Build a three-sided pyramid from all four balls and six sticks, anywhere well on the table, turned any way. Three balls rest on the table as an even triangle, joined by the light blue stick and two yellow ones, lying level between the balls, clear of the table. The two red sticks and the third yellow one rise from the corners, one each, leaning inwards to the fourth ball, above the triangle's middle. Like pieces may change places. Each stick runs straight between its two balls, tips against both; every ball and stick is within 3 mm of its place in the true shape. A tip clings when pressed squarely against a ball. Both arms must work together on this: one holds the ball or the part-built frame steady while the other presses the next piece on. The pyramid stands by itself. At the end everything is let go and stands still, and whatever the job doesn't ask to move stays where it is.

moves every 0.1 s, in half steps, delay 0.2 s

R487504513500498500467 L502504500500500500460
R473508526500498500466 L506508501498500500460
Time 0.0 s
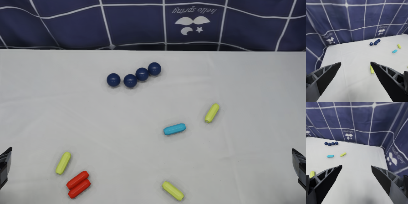C561 R575662313477558578597502526079e565649194 L424660314519559579597502475080e439650196

R444516555500496498480 L510514500498502500468
R423522578498492498500 L515518501498502500487
R409520591500490500500 L520528500496502499495
R411518597502492498500 L527532500494504499500
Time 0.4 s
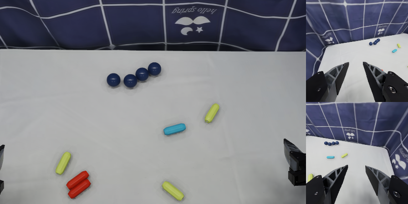C561 R564667322475560576596503529047e564652201 L425662314519560578597503474035e439650195

R407520598500492500500 L531540501492504502500
R407518598500492500500 L535544501492504502500e525504503
R407518598500492500500 L539546500494504499500e529506504
R405518599500490500500 L540544504493504497500
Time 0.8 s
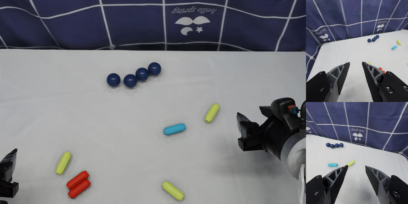C561 R545673341472561574594501535047e560656219 L431669314520564574596503471034e441650195

R405516601500492500500e439494597 L539546502492504500500
R405516599500492500500e433486597 L539546502492504500500
R394514597500490502500 L541544501494506499500
R399516598500490500500 L537544502494506501500
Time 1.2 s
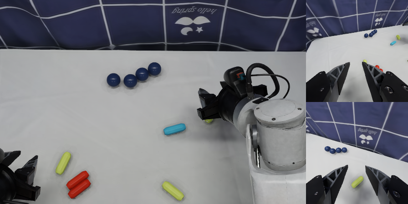C561 R527679360468563571592501540047e551655238 L439678315522567571595501469034e445651196

R401516598500492500500 L533540503494504499500e527506511
R401514598500492500500 L531536503494502499500e529506512
R398514594500490500500 L522528505
R402510593500490500500 L512526508
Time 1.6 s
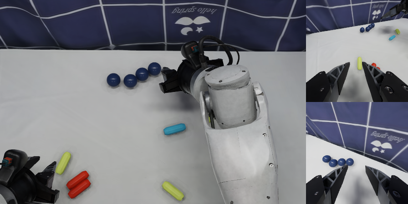C561 R508686379465564569589500545047e541647257 L445687315524570567594501466034e448651197

R434512566 L503518505
R464512541 L503512503
R486508519 L501506504
R493500508 L502502502e511502506
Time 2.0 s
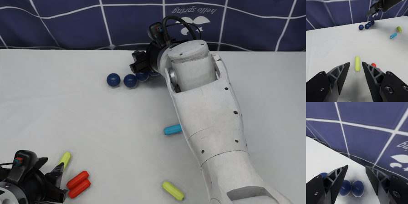C561 R495691392462564567587500549047e535635272 L446690316524571567594500466034e451652198

R499492504 Le511502504
hold
hold
hold
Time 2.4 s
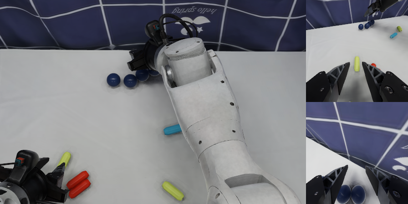C561 R494690393462564567587500549047e534631275 L447691316524571566594500466034e452652198

hold
R501518506 L500502502
R501534512 L500506502
R500534516498500498500 L503514503
R501508514 L505518505
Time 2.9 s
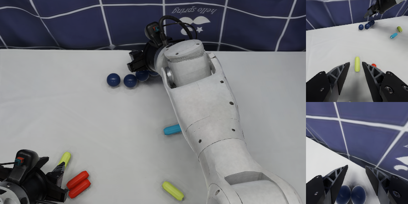C561 R494696393462564567587501549047e534628278 L447691317524570567594500466034e452652198

R502486510 L507512503
R500484510 L504506501e511502504
R501496504
hold
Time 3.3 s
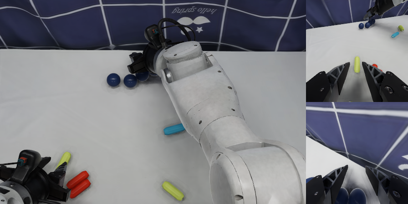C561 R494697395462564566587500549047e534619284 L447693317524571567594500466034e453652199

hold
R501496504
hold
hold
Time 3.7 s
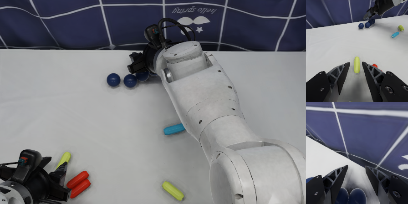C561 R494697395462564567587500549047e534619284 L447693318524571567594500466034e454652199

hold
hold
R502482500
R502464498
R524470462502492500495
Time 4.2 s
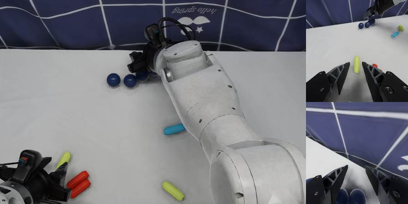C561 R494694395462565566587500549047e535623281 L447693317524571567594500466034e454652199

R547488426500482500495
R575502404500480500500
R588514395499480496500
R561528431499488496500 Le513500505
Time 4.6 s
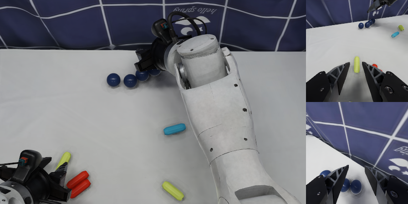C561 R500686385454563563581501559043e540639269 L447693317524571567594500466034e454652199

R530542471497496497500 Le515500505
R504526489
R499510494
R497504497
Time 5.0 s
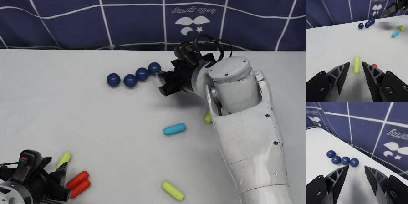C561 R508691376452564560578500563042e548646260 L447693318524571567594500466034e455652200

R497504497
R499504496
R499504496
hold
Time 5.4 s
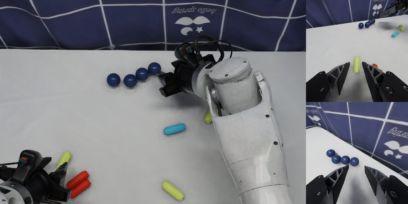C561 R508691376452564560578500563042e548646260 L447693317524571567594500466034e455652200

hold
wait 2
R493514508 L500504502
R489526515 L502508502
R485530516 L505516505498498500500
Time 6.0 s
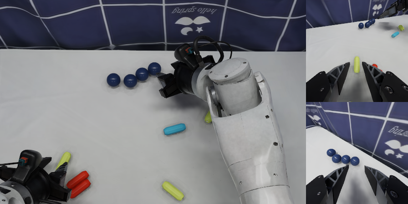C561 R508693376452564559577500563042e548646261 L447693318524571567594500466034e456652200

R485526518 L506522507
R484518520 L508520508
R480508523 L506520507
R479496525 L506518507
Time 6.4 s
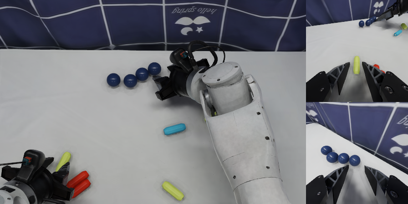C561 R505700379452565559577500563042e546643264 L448697319523571566594500467034e457653201

R481492525 L506518507
R484490522 L506514507
R485492518 L505512505
R490494512 L503506503
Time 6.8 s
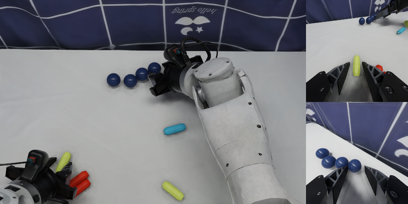C561 R502700383452565559577500563042e544640269 L449701320523571566594500467034e457653202

R495494507
R499494504502500502478 L502498502500500500475
R498496502502500502478 L502500500500500500475
R500498500500500500487 L502500500500500500487
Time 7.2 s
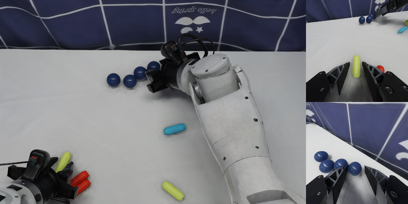C561 R501699384451564559577500564034e543638271 L449701320523571566594500467022e458653203

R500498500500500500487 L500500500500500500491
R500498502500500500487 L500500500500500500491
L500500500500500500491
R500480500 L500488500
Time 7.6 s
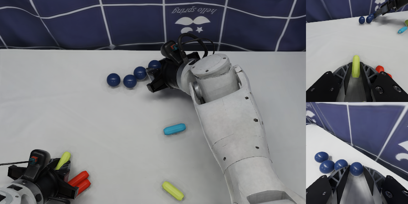C561 R501699384451564559577500563034e543639270 L449701321523571566594500467018e457653203

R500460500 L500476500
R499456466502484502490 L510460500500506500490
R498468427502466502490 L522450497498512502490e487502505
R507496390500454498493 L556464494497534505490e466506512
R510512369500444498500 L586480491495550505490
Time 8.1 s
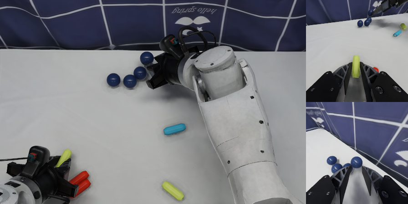C561 R499690377443562553568501573021e548642266 L451695320526572564593500463018e454653204

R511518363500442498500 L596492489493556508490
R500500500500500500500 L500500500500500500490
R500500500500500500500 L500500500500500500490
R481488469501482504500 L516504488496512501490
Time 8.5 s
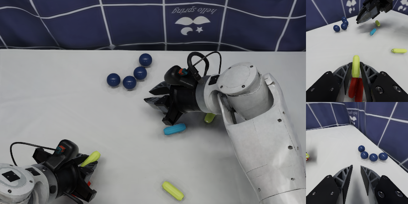C561 R500691360432563537548500588021e558647259 L464691319539574555582501442018e447654207

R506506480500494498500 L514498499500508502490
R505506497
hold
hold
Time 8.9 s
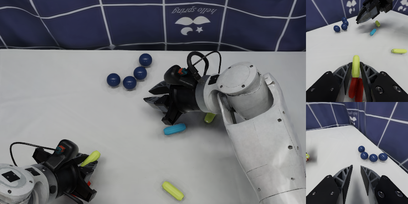C561 R498689357428562533542500591021e558647258 L466692318541575552579500439018e446654207

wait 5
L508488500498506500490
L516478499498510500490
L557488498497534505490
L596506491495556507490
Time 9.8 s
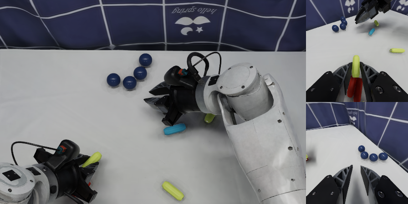C561 R498690356429562533542500591021e558647258 L467690317542575550577499436018e444655209

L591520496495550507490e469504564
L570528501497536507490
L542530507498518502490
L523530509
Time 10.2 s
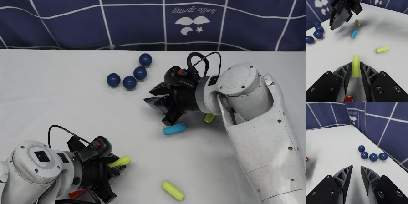C561 R498690356429562533542500591021e558647258 L485693316553579532552500414018e439655218

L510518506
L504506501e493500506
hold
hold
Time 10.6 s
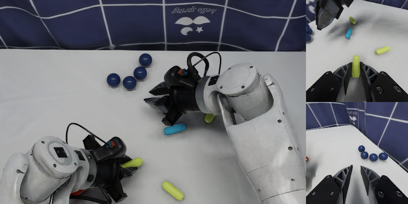C561 R498690356429562533542500591021e558647258 L488697317554579531550500413018e440655221

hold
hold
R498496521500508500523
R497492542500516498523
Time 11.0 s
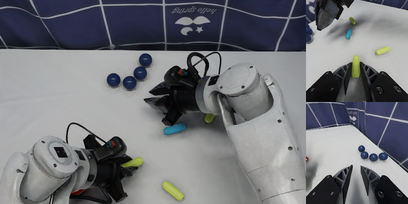C561 R498690356429562533542500591021e557647259 L488697317553579530550500413018e439655221

R491482580500530498513
R487474609499544496500
R477486581500530498500
R467500544500510502500
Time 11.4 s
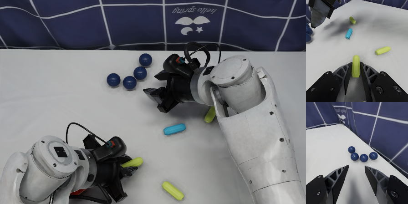C561 R500690371441565547562499578043e552644263 L488697317553579530550500413018e439655221

R483508518
R492498508
R497494505
R498496502
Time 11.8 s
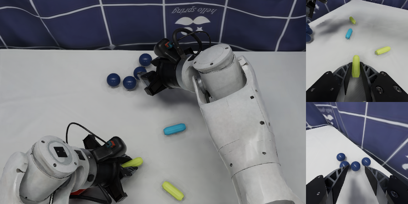C561 R496690376443565550565500576043e547641268 L488697317553579530550500413018e439655221

R497496503
R498496502
hold
hold
hold
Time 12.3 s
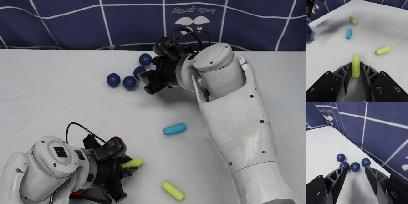C561 R496690377443565550566500576043e546640268 L488697317553579530550500413018e439655221

R491514504
R484532510
R481538508
R484532510
R486526509
R488522509
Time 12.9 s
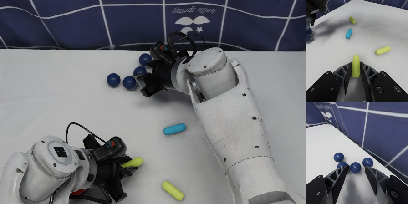C561 R493697379443565550565499576043e544638271 L488697317553579530550500413018e439655221

R493510506
hold
R500498502500500502477
R500500500500500502477
